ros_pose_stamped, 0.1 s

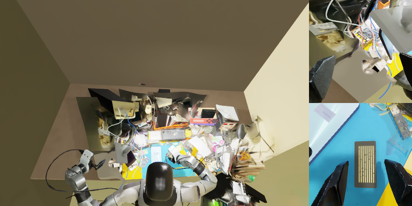R 256 -77 30, 39 41 -83, 71 -71 -1, 47. L 157 355 258, 70 -40 -59, -45 -89 6, 82. Camera -93 21 1229, 55 3 -84, 6 -100 0
right_pose: {position: {x: 0.2561, y: -0.0767, z: 0.0304}, orientation: {x: -0.883, y: -0.365, z: -0.271, w: 0.117}}
right_gripper: {position: 0.0466}
left_pose: {position: {x: 0.1574, y: 0.3553, z: 0.2581}, orientation: {x: 0.871, y: -0.194, z: 0.432, w: 0.133}}
left_gripper: {position: 0.0822}

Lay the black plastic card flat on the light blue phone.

right_pose: {position: {x: 0.2579, y: -0.0744, z: 0.0170}, orientation: {x: -0.883, y: -0.364, z: -0.269, w: 0.120}}
right_gripper: {position: 0.0459}
left_pose: {position: {x: 0.1575, y: 0.3553, z: 0.2582}, orientation: {x: 0.871, y: -0.195, z: 0.432, w: 0.133}}
